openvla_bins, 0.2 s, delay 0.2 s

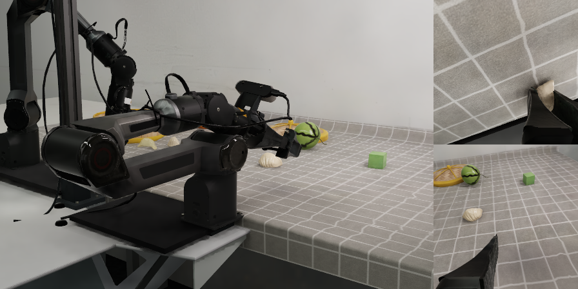R 114 -3 1071, 61 27 74, 71 23 -67, 100. L -249 39 1276, -14 99 -2, 45 5 -89, 16. Camera 336, 0 -98 -22

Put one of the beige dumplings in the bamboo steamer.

128 128 128 128 128 128 255 128 97 131 123 122 103 36
